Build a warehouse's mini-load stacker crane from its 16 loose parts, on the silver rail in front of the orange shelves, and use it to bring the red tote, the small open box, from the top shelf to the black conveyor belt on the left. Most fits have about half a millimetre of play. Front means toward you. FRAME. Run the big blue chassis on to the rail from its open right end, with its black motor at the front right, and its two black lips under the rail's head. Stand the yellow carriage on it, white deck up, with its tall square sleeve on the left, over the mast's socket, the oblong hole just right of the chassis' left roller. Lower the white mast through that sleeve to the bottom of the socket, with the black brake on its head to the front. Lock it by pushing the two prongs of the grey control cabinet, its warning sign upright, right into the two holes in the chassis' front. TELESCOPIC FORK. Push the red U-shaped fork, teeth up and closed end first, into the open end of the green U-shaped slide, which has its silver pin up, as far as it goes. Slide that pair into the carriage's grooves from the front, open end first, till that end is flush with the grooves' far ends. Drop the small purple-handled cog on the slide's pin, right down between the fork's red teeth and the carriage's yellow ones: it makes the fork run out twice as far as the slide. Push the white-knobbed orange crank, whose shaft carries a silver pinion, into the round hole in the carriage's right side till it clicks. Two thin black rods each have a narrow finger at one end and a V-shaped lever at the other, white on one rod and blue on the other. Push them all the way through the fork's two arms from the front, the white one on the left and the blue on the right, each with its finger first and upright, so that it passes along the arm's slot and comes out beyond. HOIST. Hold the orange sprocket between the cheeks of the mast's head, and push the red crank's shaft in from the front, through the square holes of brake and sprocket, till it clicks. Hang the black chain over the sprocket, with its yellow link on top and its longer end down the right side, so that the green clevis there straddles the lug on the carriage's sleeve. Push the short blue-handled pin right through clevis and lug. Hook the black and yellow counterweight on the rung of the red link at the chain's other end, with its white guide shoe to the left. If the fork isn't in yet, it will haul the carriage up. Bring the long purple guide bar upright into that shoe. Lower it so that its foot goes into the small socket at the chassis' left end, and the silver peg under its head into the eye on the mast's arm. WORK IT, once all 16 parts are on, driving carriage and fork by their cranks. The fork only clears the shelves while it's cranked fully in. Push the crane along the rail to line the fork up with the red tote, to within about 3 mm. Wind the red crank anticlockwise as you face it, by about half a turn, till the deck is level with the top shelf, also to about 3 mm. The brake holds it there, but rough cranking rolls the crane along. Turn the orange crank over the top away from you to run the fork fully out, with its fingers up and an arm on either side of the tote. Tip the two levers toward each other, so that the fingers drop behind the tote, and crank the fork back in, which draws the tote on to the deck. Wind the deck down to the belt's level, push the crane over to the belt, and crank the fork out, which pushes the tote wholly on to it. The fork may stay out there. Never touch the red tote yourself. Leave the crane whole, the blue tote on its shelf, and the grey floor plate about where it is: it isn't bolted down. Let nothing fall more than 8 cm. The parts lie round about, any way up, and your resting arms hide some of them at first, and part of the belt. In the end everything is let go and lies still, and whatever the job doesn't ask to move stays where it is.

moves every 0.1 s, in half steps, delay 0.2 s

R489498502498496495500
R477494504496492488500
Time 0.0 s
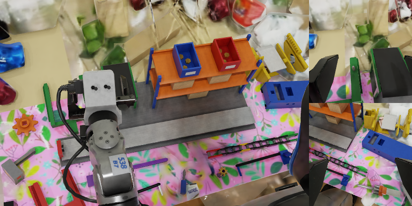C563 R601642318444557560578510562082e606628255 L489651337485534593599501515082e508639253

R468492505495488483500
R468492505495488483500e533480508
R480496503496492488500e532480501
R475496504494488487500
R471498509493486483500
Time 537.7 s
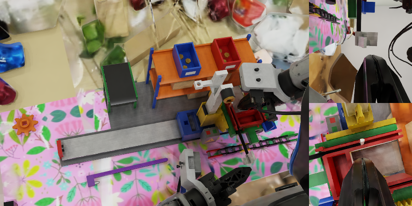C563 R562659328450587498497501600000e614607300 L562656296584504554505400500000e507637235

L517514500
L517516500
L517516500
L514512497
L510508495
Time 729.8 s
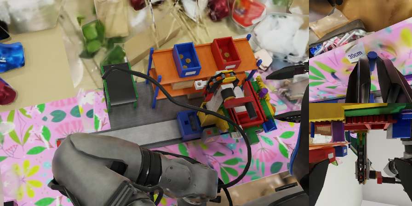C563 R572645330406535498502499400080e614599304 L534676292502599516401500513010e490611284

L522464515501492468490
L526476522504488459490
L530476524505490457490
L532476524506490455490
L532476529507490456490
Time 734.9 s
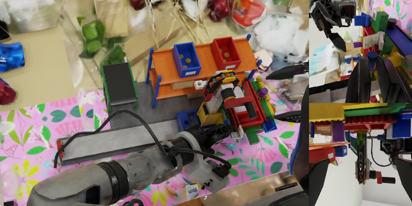C563 R572645330406535498502499400080e614599304 L554653316584524549475597495010e484618271

hold
hold
L500502500
hold
L497502501
L497504503497498501490
L497504503
L497502503
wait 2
L497502501
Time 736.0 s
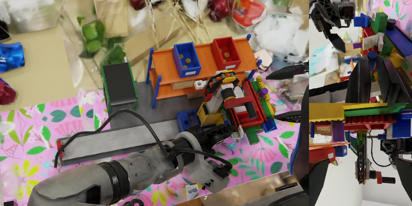C563 R572645330406535498502499400080e614599304 L554653316583525549474596494010e484618271

L497502503
L497502503
L496500505
L498500506
L496500505
L495500507
L497498508
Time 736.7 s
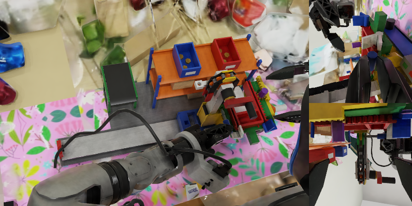C563 R572645330406535498502499400080e614599304 L554654316583526549474596494010e484618271

L495498509
L497498508
L497498508
L495498509
L497498509
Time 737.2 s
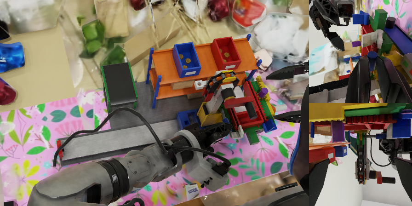C563 R572645330406535498502499400080e614599304 L553654317583526549474596494010e484618272

L496498511
L496498511
L496498511
L495498513
L495498513
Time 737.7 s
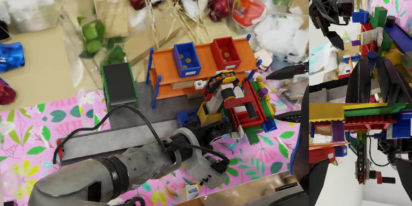C563 R572645330406535498502499400080e614599304 L553654318584526548474596493010e484618272

L493496514
L492496516
L491496518
L491496520
L490496522
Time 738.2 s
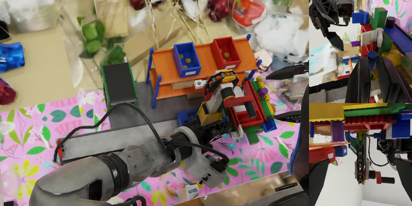C563 R572645330406535498502499400080e614599304 L553654318584526547475596493010e485617273

L500500500500500500490
L500500500
hold
L497500503
L496500505
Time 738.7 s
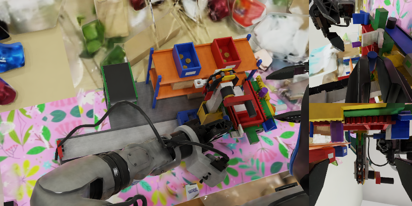C563 R572645330406535498502499400080e614599304 L554654318585525546475597493010e485617273

L496500505
L496500505
L496500505
L497500503
L497500501
L495500502
L493500502502496501490
L493500502
L491500501501496503490
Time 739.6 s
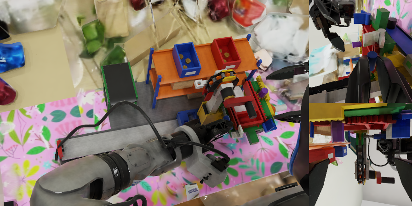C563 R572645330406535498502499400080e614599304 L554653318585525547475597493010e485617273

L493498502503496503490
L493498502503496503490
L495498502
L498500499
hold
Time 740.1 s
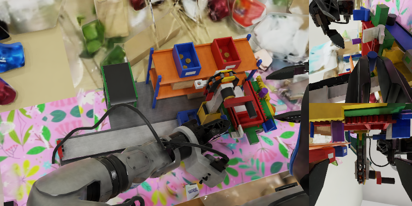C563 R572645330406535498502499400080e614599304 L552653318583526549474596493010e484617272

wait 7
L499500502
L499500504
L498500506
L497500508
L497500509
L496498511
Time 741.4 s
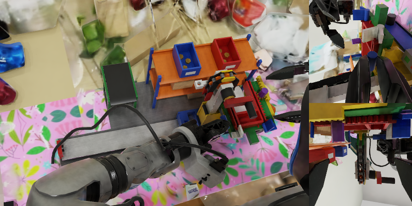C563 R572645330406535498502499400080e614599304 L552653318583526549474596494010e484617272

L498498512
L498500512
L496500511
L496500511
L496500511
